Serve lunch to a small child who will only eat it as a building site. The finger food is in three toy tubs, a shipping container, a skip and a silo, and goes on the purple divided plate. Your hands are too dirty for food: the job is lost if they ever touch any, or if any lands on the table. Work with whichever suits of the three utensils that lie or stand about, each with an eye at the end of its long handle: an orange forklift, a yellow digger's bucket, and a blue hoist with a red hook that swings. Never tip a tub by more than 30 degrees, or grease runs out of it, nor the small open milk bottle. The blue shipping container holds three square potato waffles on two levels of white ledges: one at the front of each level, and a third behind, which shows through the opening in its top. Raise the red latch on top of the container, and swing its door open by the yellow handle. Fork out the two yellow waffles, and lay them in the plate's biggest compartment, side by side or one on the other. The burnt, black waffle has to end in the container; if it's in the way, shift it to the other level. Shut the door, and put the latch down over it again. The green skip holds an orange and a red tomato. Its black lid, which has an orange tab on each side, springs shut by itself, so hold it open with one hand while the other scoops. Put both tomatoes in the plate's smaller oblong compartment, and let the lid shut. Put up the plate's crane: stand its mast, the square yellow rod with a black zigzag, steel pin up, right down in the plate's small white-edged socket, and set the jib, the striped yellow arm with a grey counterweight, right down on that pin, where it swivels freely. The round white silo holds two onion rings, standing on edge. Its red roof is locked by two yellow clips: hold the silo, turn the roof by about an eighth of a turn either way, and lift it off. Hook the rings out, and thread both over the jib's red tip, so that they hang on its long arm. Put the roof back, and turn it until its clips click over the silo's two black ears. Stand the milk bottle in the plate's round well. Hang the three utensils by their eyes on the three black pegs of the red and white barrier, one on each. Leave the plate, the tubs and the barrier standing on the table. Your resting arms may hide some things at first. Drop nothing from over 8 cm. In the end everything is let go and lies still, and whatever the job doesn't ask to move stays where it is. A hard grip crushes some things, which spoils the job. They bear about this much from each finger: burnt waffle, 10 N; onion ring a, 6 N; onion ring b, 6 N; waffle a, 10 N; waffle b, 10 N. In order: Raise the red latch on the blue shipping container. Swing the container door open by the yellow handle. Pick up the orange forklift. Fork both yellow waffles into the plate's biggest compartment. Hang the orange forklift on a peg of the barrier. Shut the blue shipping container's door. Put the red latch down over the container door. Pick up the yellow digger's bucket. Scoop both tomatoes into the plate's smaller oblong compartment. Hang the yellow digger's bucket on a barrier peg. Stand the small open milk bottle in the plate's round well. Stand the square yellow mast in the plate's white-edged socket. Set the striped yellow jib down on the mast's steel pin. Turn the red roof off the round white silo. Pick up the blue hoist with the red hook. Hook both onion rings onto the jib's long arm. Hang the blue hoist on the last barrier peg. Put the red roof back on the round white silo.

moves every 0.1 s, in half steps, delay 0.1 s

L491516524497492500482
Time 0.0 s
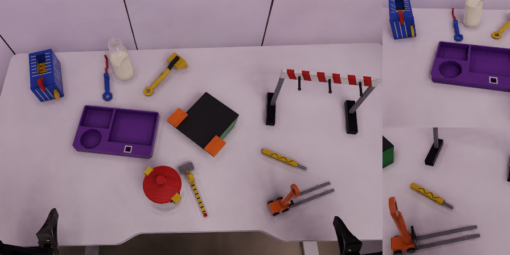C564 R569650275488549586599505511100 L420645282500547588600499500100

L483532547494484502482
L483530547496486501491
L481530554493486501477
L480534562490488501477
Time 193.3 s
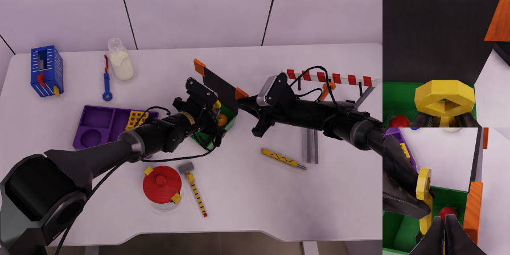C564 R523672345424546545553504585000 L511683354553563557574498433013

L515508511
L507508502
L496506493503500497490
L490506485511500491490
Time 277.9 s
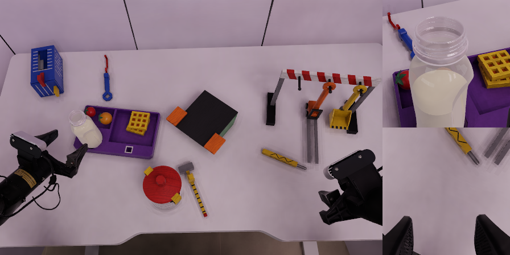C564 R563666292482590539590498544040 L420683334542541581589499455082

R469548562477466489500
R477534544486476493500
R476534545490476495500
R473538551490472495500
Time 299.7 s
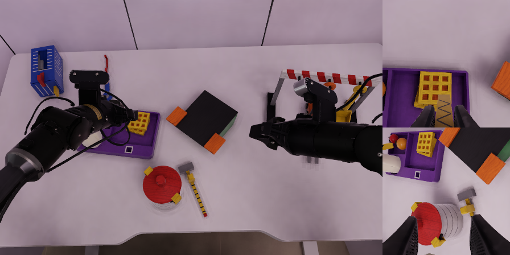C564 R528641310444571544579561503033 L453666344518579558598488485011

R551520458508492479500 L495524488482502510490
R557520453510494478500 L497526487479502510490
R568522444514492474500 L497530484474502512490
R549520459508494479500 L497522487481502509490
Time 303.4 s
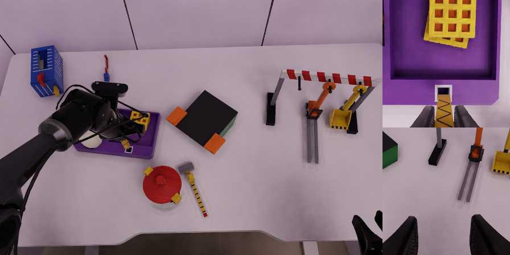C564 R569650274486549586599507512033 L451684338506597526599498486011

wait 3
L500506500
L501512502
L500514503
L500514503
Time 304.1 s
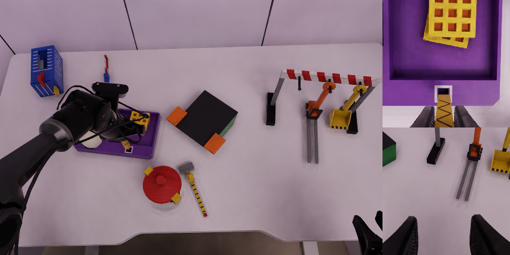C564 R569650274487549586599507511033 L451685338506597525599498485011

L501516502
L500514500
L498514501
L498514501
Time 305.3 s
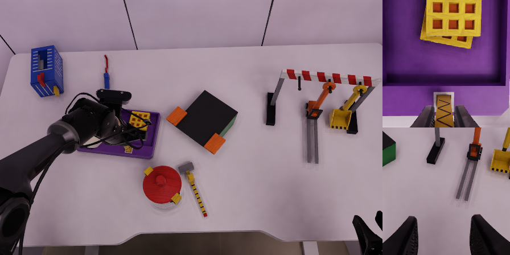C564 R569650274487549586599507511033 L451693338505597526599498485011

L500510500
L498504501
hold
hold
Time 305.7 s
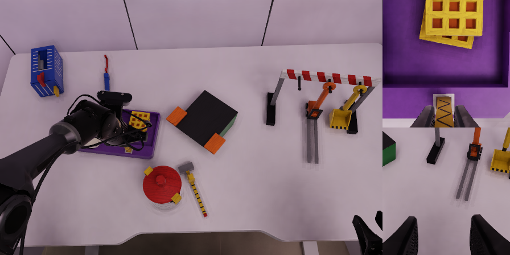C564 R569650274487549586599507511033 L451694338505597526599498485011

L500500500499500498523
L500500500499500498523
L498474494500500500517
L497448487
L494424478502500499500
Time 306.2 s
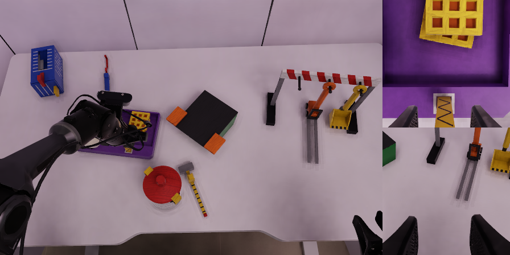C564 R569650274487549586599507511033 L451692338505597526599499485033

L495408476506500498500
R491506505496492498500 L487412464507502496500
R483510507492482494500 L480418453510502496500
R481510509491482492500 L483442456507502496500
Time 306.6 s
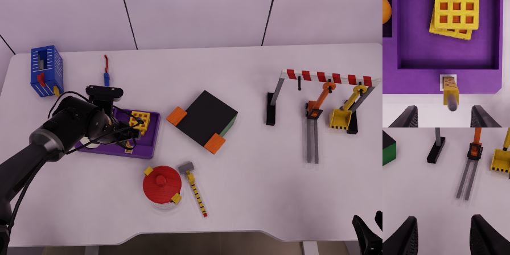C564 R568651274485551585599506514033 L449678333506595531599498485033

R478510511488480492500 L475456447506502498500
R476512513488478492500 L469460437506502498500
R472512514485474492500 L464456428506502498500
R478506511490480495500 L472468447
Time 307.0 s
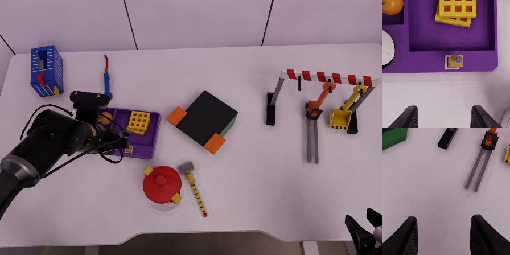C564 R566654276478560577596501527033 L444670323508593536599498483033

R476506513490480495506 L472470447506500498500
R473506515489480494506 L469468440510500496500
R471508515488476492500 L464462428513500497500
R476502513492482494500 L474472446509500498500
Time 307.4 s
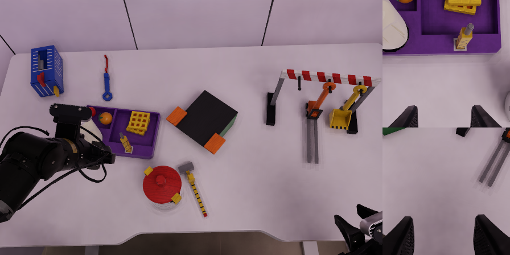C564 R563656277474566570593499536039 L439665316510590542598497483033

R475502511492482494500 L474472446511500498500
R472502514489480494500 L469468440516498497500
R469502516488476492500 L462464429522498494500
R476496515495482497500 L475476447516498497500
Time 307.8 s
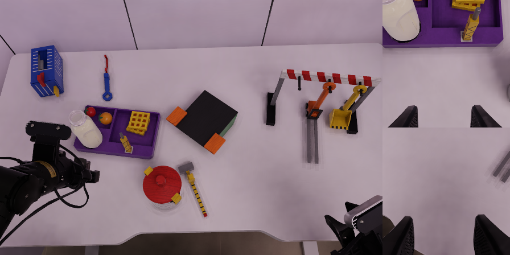C564 R560659278470575560588497547039 L433658306511584553599498484033

R472498517493480495505 L477476446519498497500
R466502519489476494505 L471468440526494496500
R469502519489476494500 L472474444523494496500
R462504523486472491500 L468470443530492498500
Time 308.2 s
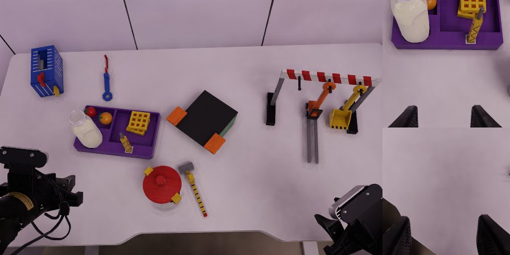C564 R557660279468580551582497557043 L430653298511576564599497486033

R454508524484468488500 L467468438536490498500
R446514529481464487500 L466466434540488497500
R445516532482464486500 L466468434541484498500
R444520536485460486500 L467472444535482501500
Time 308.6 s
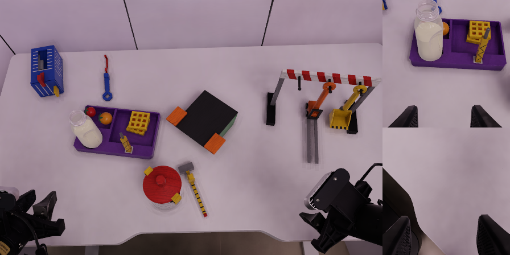C564 R551664283468589533570499572043 L424647288508559581600498492033

R438522536485460489500 L471476448531482502500
R432524538486456491500 L484488466518490503500
R428526539488456492500 L493498483507494502500
R424528540492456494500 L498504494
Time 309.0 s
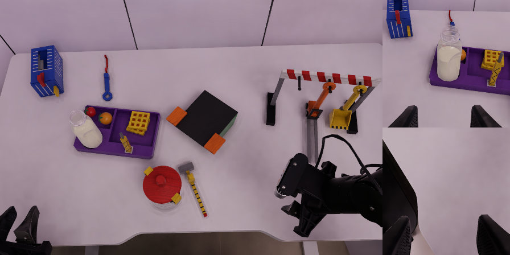C564 R543669288470594516550502587043 L421643283501547588600499500033

R421530540495456497500 L499504496
R443520529497470500500 L502502496
R443520532498470501500 L502502496
R435524535498466501500 L502502496
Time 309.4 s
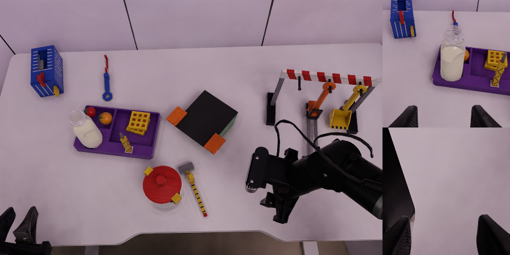C564 R533675294472596504528504596043 L420643283500547588600499501033

R440520531500470503500 L502502496
R437522531501470504500 L502502496
R431526537502468506500 L502502496
R437524534502470506500 L502502496
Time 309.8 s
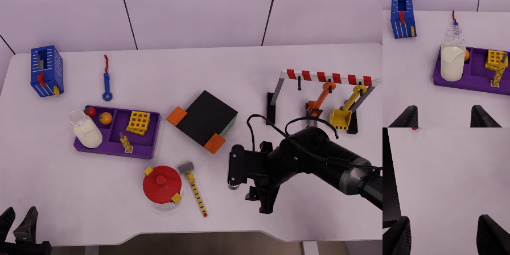C564 R525680298473596498512505599043 L420643283500547588600499501033

R432526535504470507500 L502502496
R428528536505468509500 L502502496
R434526534507470508500 L502502496
R434526534508470509500 L502502496
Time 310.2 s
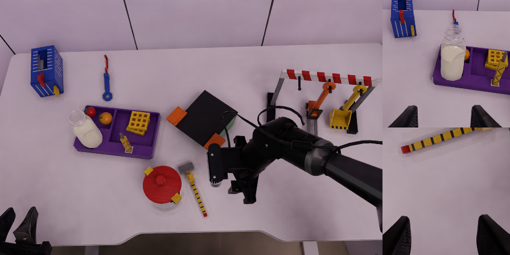C564 R516686304472596494494504600043 L420644282500547588600499501033

R437524534508472509500
R440522531508476509500
R449516526506480510500
R457512521505484509500
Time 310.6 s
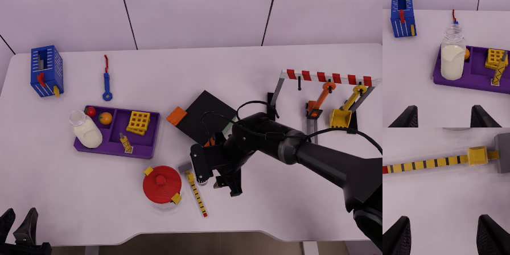C564 R508691309470595493478500598043 L420644282500547588600499500033

R463508519505488509500
R466506516505490506500
R471504515505492506500
R472502514504494507500
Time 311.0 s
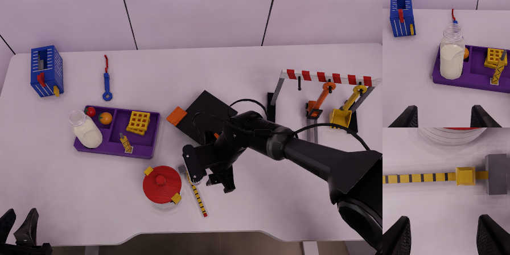C564 R504693311469595493472498596043 L420644282500547588600499500033

R475502514504494507500
R475502514502494506500
R475502514502494506500
R479500510502496506500
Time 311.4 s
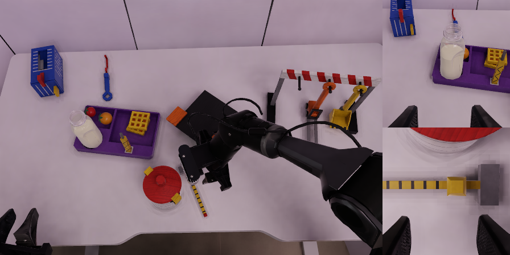C564 R502694313468595493468496595043 L420644282500547588600499500033

R484498506
R487496506
R488496505
R488496505
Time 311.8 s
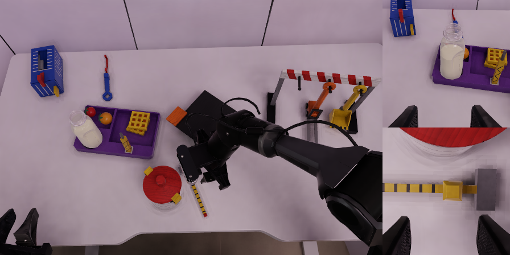C564 R502695313468594493466495594043 L420644282500547588600499500033

R488496505
R488496505
R488496505
R488494505
R488494505
R488494505
R488494505
R488494505
R493496504
R493498504
R493498504
R493498504
R493498504
R493496504
R494498502
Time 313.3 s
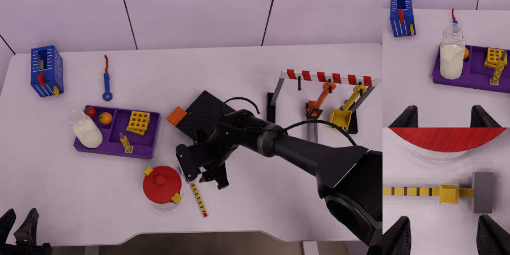C564 R501694313467594493467495594043 L420644282500547588600499500033

hold
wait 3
R492520499
R486536499
R483542499
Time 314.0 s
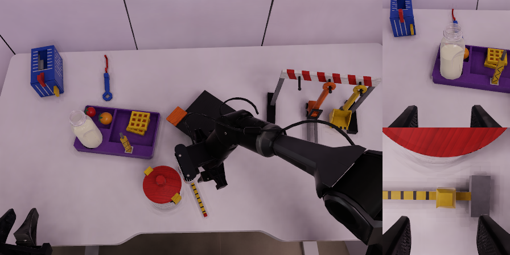C564 R499697313466594494467494594043 L420644282500547588600499500033

R486540496
R490534495
R493528495
R495524494
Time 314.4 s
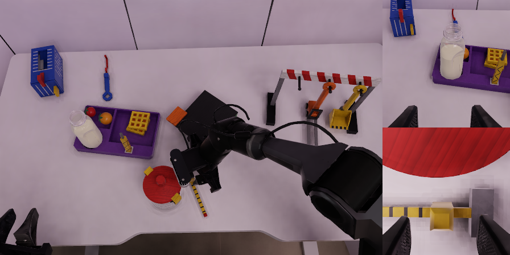C564 R496703313465594494467494594043 L420644282500547588600499500033

R500516494
R500516494
R500518494
R499520493
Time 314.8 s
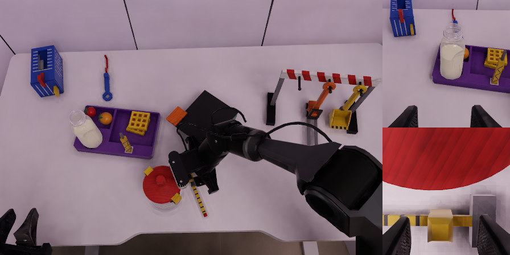C564 R495705313465594494467494594043 L420644282500547588600499500033

R499520493
R500514494
R503510495
R505506496499500498491
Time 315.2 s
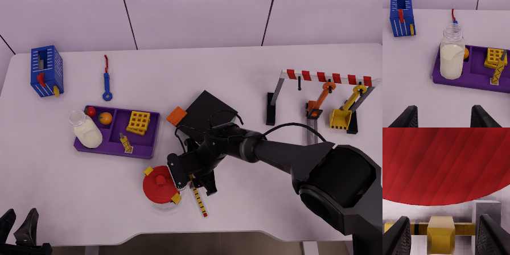C564 R495707313465594494467494594043 L420644282500547588600499500033

R505504496499500498491
R505504496499500498482
R505504496499500498482
R505504496499500498483
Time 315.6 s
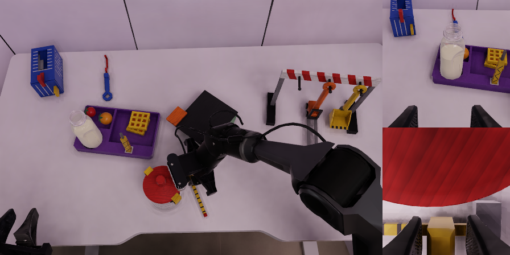C564 R495707313465594494467494594020 L420644282500547588600499500033

R505504496499500498487
R505504496499500498489
R505504496499500498493
R505504496499500498493
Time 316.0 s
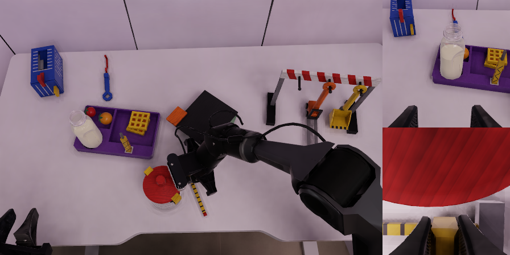C564 R495707313465594494467494594016 L420644282500547588600499500033

R505504496499500498493
R505504496
R505504496
R503502497
R503502497
R503502497
R503502497
R503502497
R503502497
R503502497
R503502497
R503502497
hold
R502476499
R502448499
R516424491501510502490
R526402488502518506490
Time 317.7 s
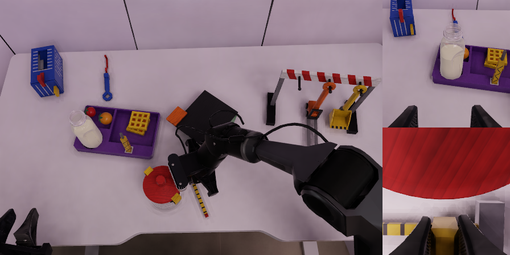C564 R496703311467594493468496595016 L420644282500547588600499500033

R544396483506528510490
R558396478508534512490
R569412488508542512490
R571424502509546513490
